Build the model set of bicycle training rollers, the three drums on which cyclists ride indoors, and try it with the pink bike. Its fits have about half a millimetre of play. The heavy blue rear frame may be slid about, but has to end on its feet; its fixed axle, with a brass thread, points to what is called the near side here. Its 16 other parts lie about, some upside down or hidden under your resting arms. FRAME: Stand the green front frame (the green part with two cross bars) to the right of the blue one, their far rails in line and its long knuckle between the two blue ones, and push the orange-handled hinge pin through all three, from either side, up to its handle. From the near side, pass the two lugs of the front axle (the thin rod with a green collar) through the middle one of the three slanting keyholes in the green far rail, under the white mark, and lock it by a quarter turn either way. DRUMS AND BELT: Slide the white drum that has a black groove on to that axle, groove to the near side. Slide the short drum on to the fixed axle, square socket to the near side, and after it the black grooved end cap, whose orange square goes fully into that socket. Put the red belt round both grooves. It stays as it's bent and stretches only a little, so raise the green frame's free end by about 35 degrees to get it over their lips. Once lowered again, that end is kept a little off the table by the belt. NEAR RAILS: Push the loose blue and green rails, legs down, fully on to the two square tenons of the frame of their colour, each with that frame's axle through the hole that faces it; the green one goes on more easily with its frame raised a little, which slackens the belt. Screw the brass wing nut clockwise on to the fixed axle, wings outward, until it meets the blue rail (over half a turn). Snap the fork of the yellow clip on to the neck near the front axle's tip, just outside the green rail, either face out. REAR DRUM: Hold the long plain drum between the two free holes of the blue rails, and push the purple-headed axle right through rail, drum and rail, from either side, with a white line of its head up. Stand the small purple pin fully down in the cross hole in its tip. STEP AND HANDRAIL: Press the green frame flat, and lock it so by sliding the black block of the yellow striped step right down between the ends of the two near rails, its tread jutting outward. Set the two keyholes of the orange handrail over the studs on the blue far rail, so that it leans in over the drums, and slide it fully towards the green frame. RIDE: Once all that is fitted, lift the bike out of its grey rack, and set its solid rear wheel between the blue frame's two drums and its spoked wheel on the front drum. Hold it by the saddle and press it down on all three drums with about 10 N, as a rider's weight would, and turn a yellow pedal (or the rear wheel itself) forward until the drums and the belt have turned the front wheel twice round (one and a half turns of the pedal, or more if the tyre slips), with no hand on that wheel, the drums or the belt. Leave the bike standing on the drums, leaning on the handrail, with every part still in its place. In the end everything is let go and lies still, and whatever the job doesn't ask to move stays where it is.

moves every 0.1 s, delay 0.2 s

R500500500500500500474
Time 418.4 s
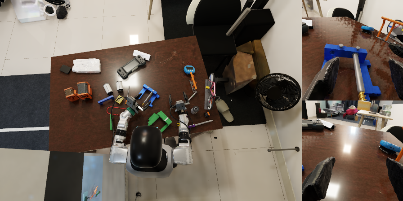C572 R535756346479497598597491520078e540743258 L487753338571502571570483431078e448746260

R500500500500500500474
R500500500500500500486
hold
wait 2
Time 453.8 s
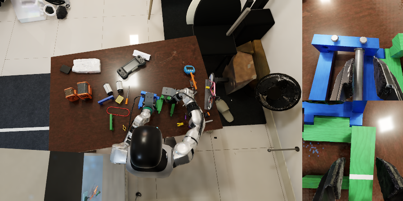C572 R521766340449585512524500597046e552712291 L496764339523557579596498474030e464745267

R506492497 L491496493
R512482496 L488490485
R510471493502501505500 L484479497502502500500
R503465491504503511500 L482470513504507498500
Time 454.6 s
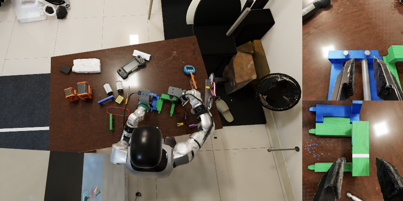C572 R526755336441578521529496596046e563708283 L491752343534551579593496463030e458743272

R490494485507508517500 L461506515495494501500
R493495488505507513500 L466506513496493501500
R490495488507507513500 L466508510495492502500
R492500484508510515500 L461511508494490503500
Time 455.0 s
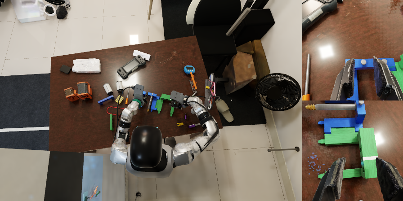C572 R524754332433568530537496593046e568709275 L484752347534554577593494463030e453741277

R492507476508512518500 L454514508493488505500
R490505477509512518500 L454516507492487505500
R491503480509511517500 L456515506493487505500
R492503482508509515500 L459513506494488505500
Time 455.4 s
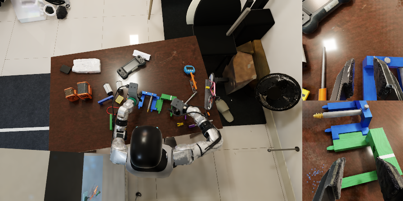C572 R522758324427552545551496586046e572714265 L472757349526561575596494472030e450739278

R494503485507507512500 L462510505495489505500
R496502490504505507500 L471505504497492504500
R499503491503504505500 L475503504498493503500
R499506490502504505500 L476503504498493503500
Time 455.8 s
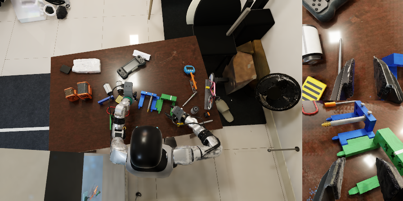C572 R519759319425538555559498581046e572718259 L465761350518566572598495480030e448738279

R498507488502504505500 L475503504498493504500
R499507489501503504500 L476502504499493504500
R499506489500502504500 L477501504499493504500
R499507489500502504500 L478501504499493503500
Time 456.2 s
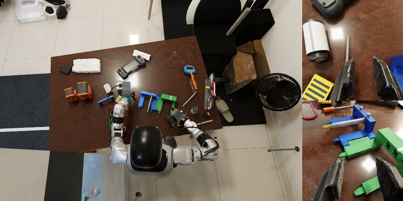C572 R518760317426531560563498578046e571721256 L461763350515569571599495483030e447738279

R499507489500503503500 L477501503499494503500
R499507489500503503500 L478500503499494503500
R499505491 L481498503500495503500
R499504493 L484498503501495503500
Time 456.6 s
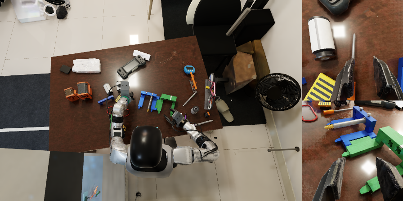C572 R518761315427526564566499575046e570723254 L458764351512571570599496487030e447737280

R500504494 L485498503501496503500
R500505493 L485498502501496503500
R500504493 L486499501500496503500
R499504493 L487498501500496503500
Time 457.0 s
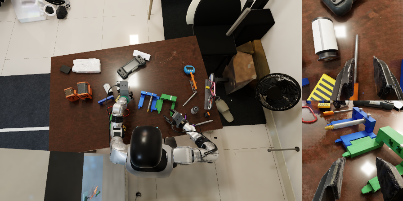C572 R518761315428525565566499575046e569724253 L457764351512570570599497487030e446737280

R499504493 L487498502500496503500
R499504493 L487498502500496503500
R499504493 L487497502501496503500
R499504493 L487498502500496502500
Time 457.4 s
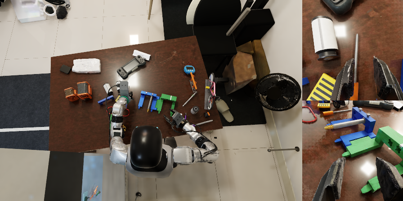C572 R518761315428525565567499575046e569724253 L457764351511571570599497487030e446737280

R499504493 L487497502501496502500
R499503495 L487498502500496502500
R500502497 L487497502501496503500
R500502498 L487498502500496503500
R500501498 L487497502500497502500
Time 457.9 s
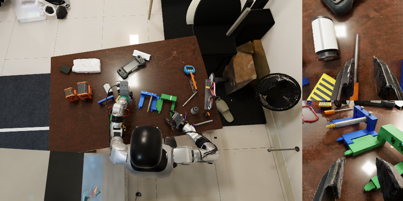C572 R518762314428526564566500575046e569724252 L457764351511571570599497487030e446737280

R500501498 L487498501500497502500
L487498501500496502500
L487498502501496503500
L487498502501496503500
L487497502501496503500
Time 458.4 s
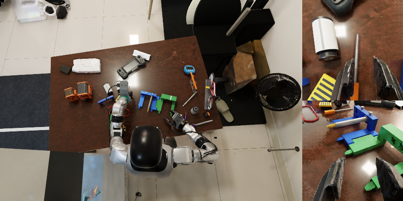C572 R518762314428526564566501575046e569724252 L457764351512571570599496487030e446737280

L486498501500496503500
L487498501500497503500
L487498501500497502500
L487498502501496502500
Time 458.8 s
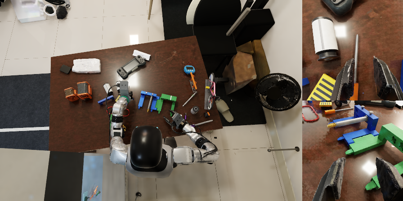C572 R518762313428526564566501575046e569724252 L457764351511571570599497488030e446737280

L487498502501496502500
L487498502500496503500
L486498501500496503500
L486498501500496503500
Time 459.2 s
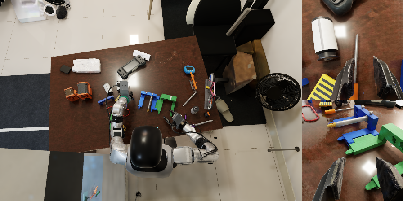C572 R518762313428526564566501575046e569724252 L457764351511570570599496487030e446737280

L487498501500496503500
L487498501500496503500
L487500502501497502494
L487502503501497502494
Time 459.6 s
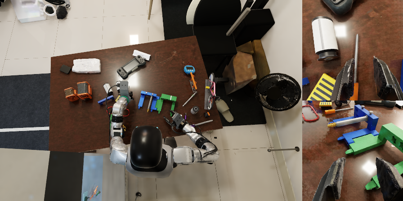C572 R518762313428526564566501575046e569724252 L457764351511571570599497488030e446737280

L488504503501497502500
L487505502500496503500
L487503502500496503500
L487501502500496503500
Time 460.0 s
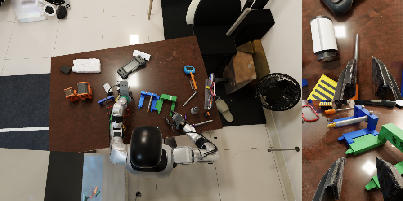C572 R518762313428526564566501575046e569724252 L457765352512570570599496487025e446737279

L487500501500497503500
L488499501500497503500
L488499501500497503500
L487499502500496503500
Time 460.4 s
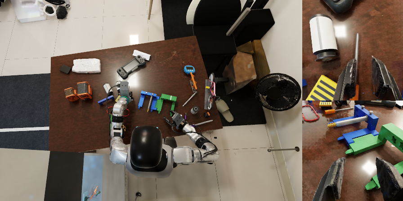C572 R518762313428526564566501575046e569724252 L457766352511570570599496487025e446737279

L487499501500496503500
L487499502500496503500
L487498502501496503500
L487498502501497503500
L487497502501497502500
L487498502500497503500
L487498501500496503500
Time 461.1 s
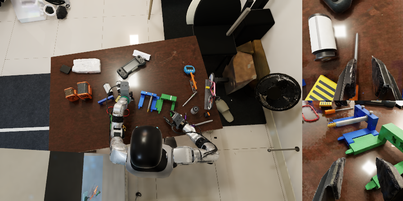C572 R518762313428526564566501575046e569724252 L458766352511571570599497487025e447737279

L487498501500496503500
L487497502501496502500
L487497502501496502500
L487497502501496502500
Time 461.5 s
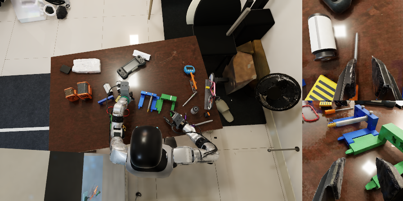C572 R518762313428526564566501575046e569724252 L458766351511571570599497487025e447737279

L489498501500497502500
L491499501
L491499501500498502500
L490498501500497502500
L489498501500497502500
L488498501501497502500
L485497502501496503500
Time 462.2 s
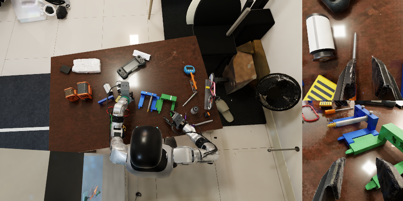C572 R518762313428526564566501575046e569724252 L458767351512571570599496487025e447738279

L482497503501495503500
L483497503501495503500
L484497503501496503500
L485496503501496503500
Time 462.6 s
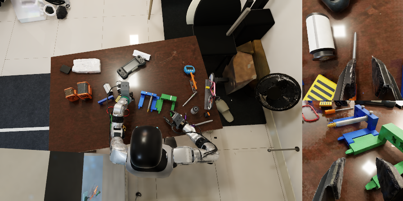C572 R518762313428526564566501575046e569724252 L458767351512571570599496487025e447738279

L486497502500496503500
L486498502500496503500
L487497502500496502500
L487497502501496502500
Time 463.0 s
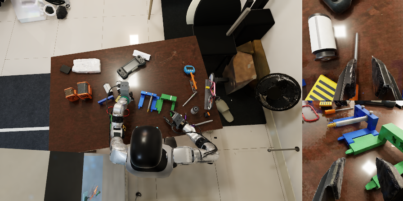C572 R518762313428526564566501575046e569724252 L458766351512571570599497487025e446738279

L487497502501496502500
L487497503501496502500
L487498502501496502500
L487498502500496502500
L487498502500496502500
L487498502500496502500
L487498502500496503500
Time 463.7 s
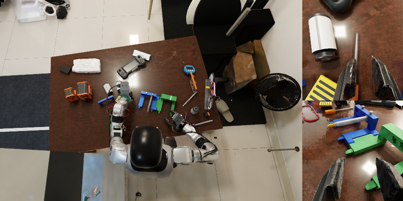C572 R518762313428526564566501575046e569724252 L458766352511571570599497487025e446738279

L487497502500497503500
L490498501500497502500
L492499501500498502500
L491498501501498502500
L489498502501497502500
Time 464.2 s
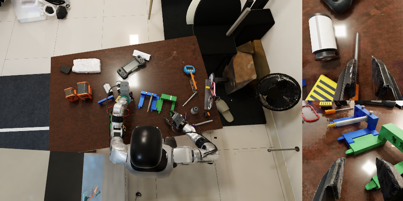C572 R518762313428526564566501575046e569724252 L458767351512571570599496487025e447737279

L486497502501496502500
L483497503501495503500
L484497502500495503500
L484497502500496503500
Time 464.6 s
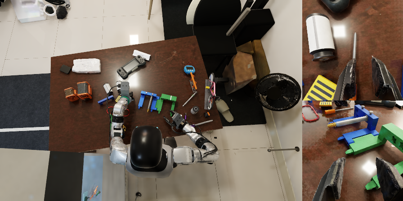C572 R518762313428526564566501575046e569724252 L458767351512571570599496487025e447738279

L485497502500496503500
L486497502501496503500
L487498502501496503500
L488497502501496502500
L487497502501496502500
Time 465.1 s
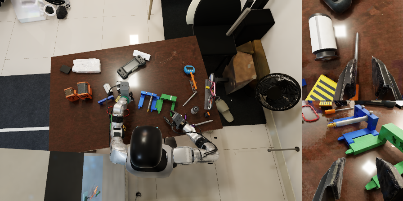C572 R518762313428526564566501575046e569724252 L458766352511570570599497487025e446737279

L487498502500496502500
L487498502500497502500
L486498502500496502500
L487498502501496503500
L487497502501496503500
L487497502501497502500
L487498502500497502500
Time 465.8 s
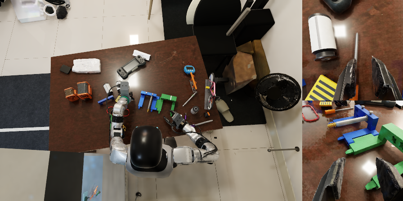C572 R518762313428526564566501575046e569724252 L458766352511571570599497487025e446737279

L487498502500496503500
L489499501500497502500
L491498501
L491498501
